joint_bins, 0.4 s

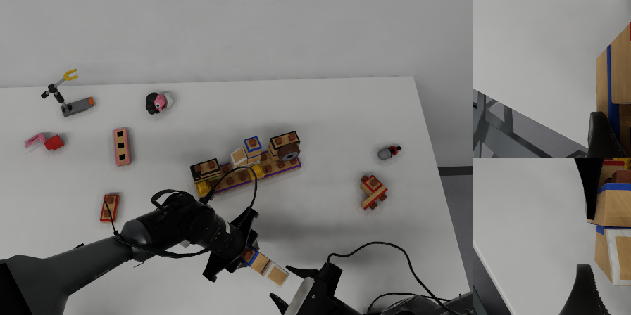R joints 113 56 -16 -66 54 94, 89 -94 138, 56 56 -61, 80 -57 21, 49. L joints -52 96 -60 -27 43 -86, 155 -32 101, -9 -43 -90, 76 -61 22, 31. Camera 5 1 853, 43 -3 -90, -6 -100 1

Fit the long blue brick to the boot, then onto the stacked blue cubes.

103 91 111 168 122 99 127 136 137 106 132 137 186 49
